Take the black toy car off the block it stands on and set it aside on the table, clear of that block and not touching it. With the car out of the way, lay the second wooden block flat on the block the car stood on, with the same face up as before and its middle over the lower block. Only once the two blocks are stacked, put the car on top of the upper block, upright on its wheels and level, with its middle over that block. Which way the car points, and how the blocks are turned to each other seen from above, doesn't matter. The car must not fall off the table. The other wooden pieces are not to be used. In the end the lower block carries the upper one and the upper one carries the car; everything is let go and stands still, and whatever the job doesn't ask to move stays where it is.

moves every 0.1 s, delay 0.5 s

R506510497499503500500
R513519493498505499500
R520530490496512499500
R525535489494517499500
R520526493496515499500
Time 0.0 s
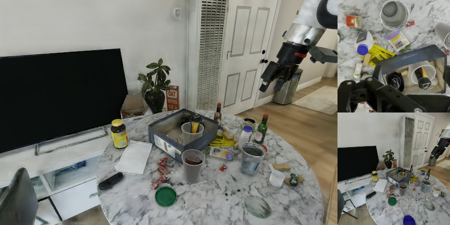C527 R591559395477596512415486450089e672464293

R519526492496516499495
R520528491496519499495
R517526492496517499500
R520530491496519498493
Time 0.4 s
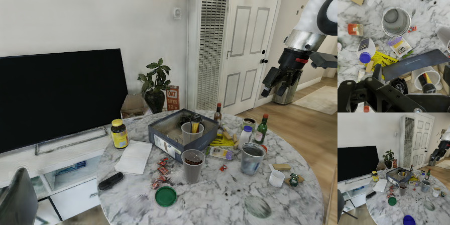C527 R594565393479597510412485455089e672464292

R521533491495520498493
R517528493496518498495
R518531492496519498493
R519534491495521497493
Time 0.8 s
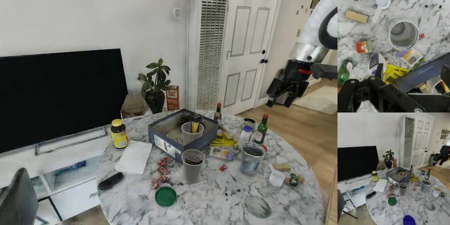C527 R601573390482598507406485470084e671464292

R517529493496518498495
R518532492496519497494
R519535492496521497494
R516530493497519497495
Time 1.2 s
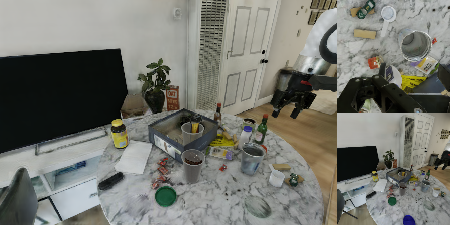C527 R607582386486599504402487488076e669463292

R517533492496520497493
R518536492496521496493
R516531494497518497493
R517535493497519496500
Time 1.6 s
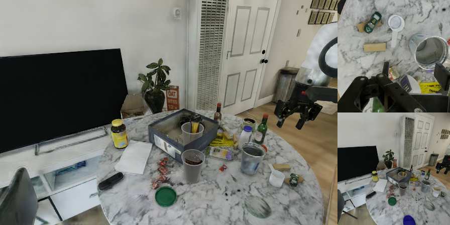C527 R613592383490600501401490506066e665462294

R518538492497521496500
R515533494497519496500
R515536493497519496500
R514535494497519496500
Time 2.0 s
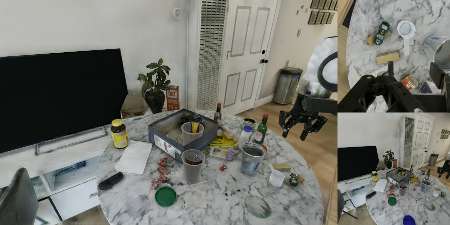C527 R618601380494600499403495524057e661461299

R513534495497518496500
R511532496498515496500
R508528498498512497500
R506524499499509497500
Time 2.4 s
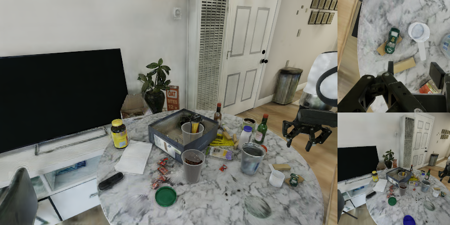C527 R623611377498600496409500541057e656460307

R505520501499507498500
R504516503500505498500
R503514504500504499500
R502512505500504499500
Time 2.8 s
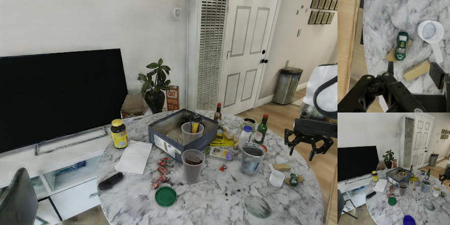C527 R627620375501600493417504555057e651461317

R501512505500504499500
R501511505500504499500
R501509505500503499500
R501506506
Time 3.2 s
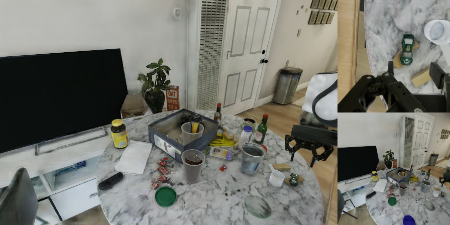C527 R629626373502600492420507560057e648462325

R500504507
R500502507
R500501507
R500501506
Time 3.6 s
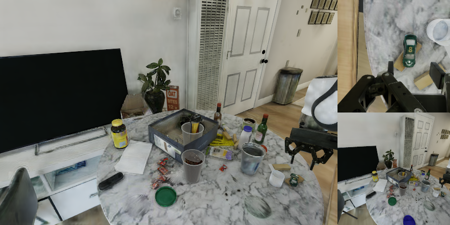C527 R629628373503600491422507562057e646463329

R500501505
R500501503
hold
hold
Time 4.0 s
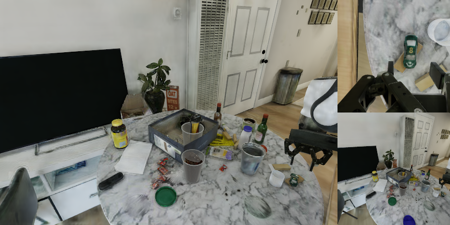C527 R629629373503600491423508563057e646464331

hold
hold
hold
hold
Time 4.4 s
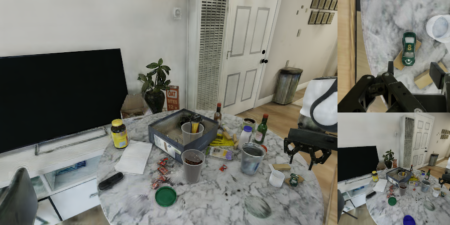C527 R630630374503600492423508563057e646464331

R499508498502500500500
R498517496503500501500
R498527493504499501500
R500532490503499501500
R500531490503499501500
R501528492
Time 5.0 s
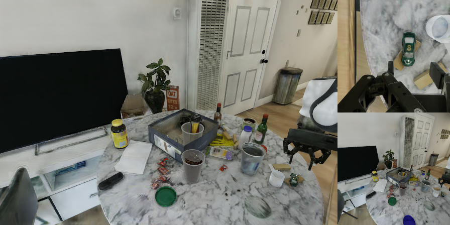C527 R629630375503600492423507563057e645465333

R502523495502500501500
R502519497
R502515500502500500500
R502510501
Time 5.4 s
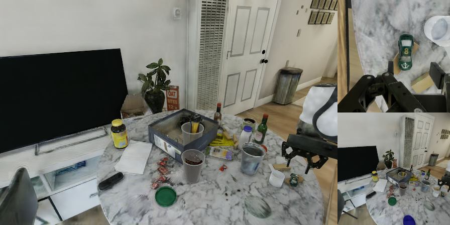C527 R628636374501600497423503563057e643468340

R503509502
R503509502
R503510502
R503510502
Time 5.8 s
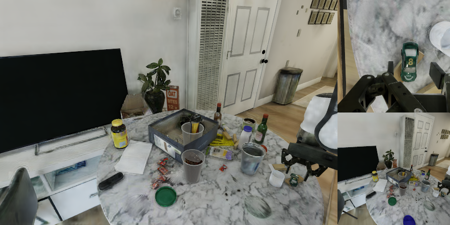C527 R628642372500600499422501563057e639473350

R503507502
R503505502
R503502502
R503501502
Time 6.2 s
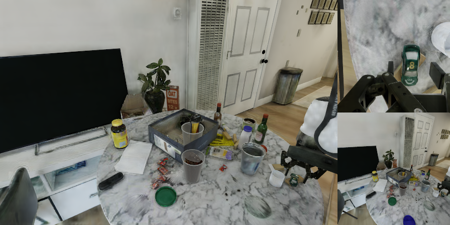C527 R628645372499600499422500563057e637476354

R504500502
R504500502
R503500501
R502500501
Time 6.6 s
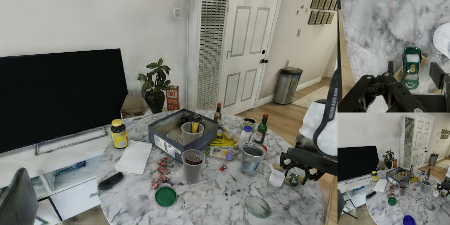C527 R627647372499600499423500563057e636478356

hold
hold
hold
hold
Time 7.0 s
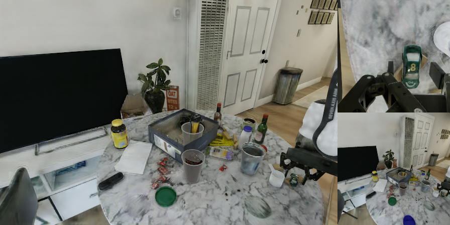C527 R628647372500600499422500563057e636478356

R501500500500500500460
R501500500500500500460
R501500500500500500460
R501500500500500500460
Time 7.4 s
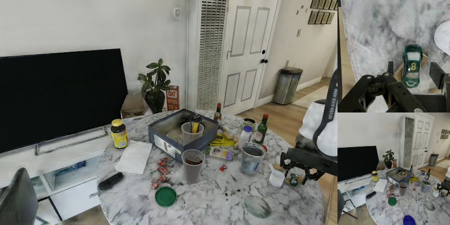C527 R628647373500600500422500563057e635478356

R500500500500500500465
R500500500500500500474
R500500499500500500474
R500500499500500500474
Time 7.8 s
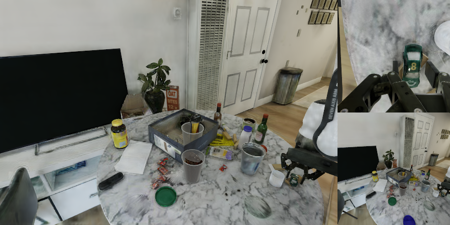C527 R628647373500600500422500563040e635478356

hold
hold
hold
hold
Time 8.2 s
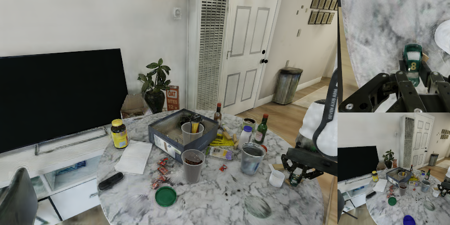C527 R628647373500600500423500563026e635478356

R499493499
R499486498
R497477494497502498490
R496468489493505497490
R491465476489509493490
R486464466487513491490
R487471471490511493490
R481479468494512493490
R479486466496514492490
R479490463497516491490
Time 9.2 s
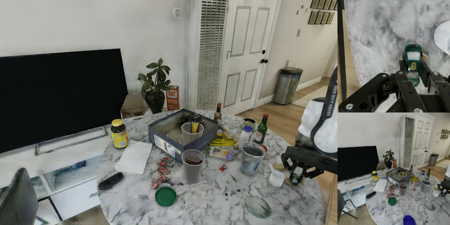C527 R628645371502600496424505565026e636475352

R471493467502516494490
R465495473506517497490
R467495480507515499490
R472505486509515503490
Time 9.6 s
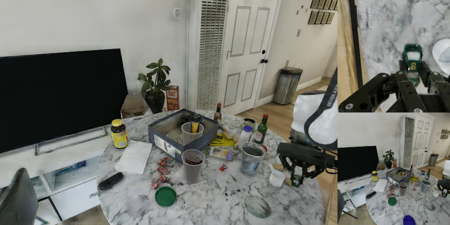C527 R622639364509599487432516572026e635469340

R479512491509514505490
R486519493509512506490
R494516495505509503490
R498517496504507503490
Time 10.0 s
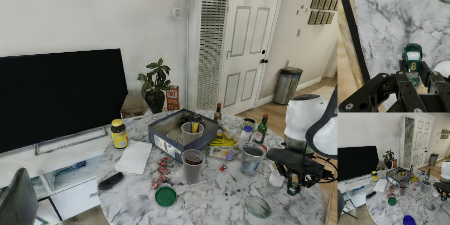C527 R613639355512598487444518581026e629469335

R499516499503506503490
R498515500503505504490
R499514499502505504490
R498510499501504503490
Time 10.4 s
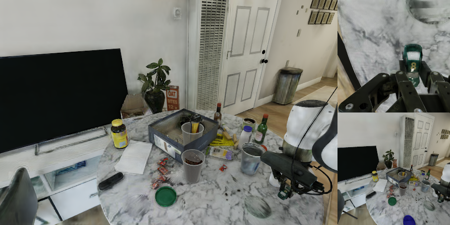C527 R605641352506600496453507588026e624471335

R498509498500504502490
R497509499500503501490
R495509500
R495509500
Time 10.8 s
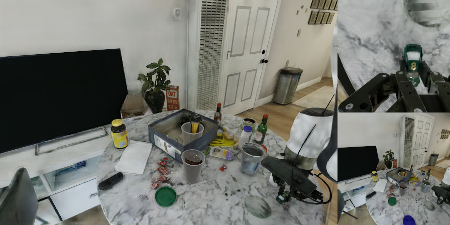C527 R605646351502600500456501590026e618476340

R495507500
R495505500
R495503500
R495501501
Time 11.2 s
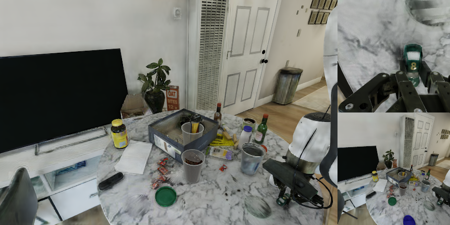C527 R606648351501600501457500591026e615480344

R495500501
R495500501
R496500500
R497500499
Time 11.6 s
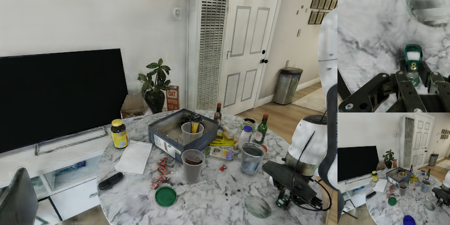C527 R606650351501600501458500591026e613482345

hold
hold
hold
hold
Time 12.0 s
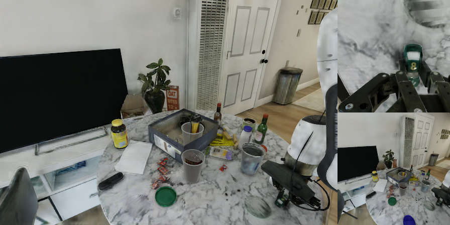C527 R605650351501600501458500591026e613483345

hold
hold
hold
hold
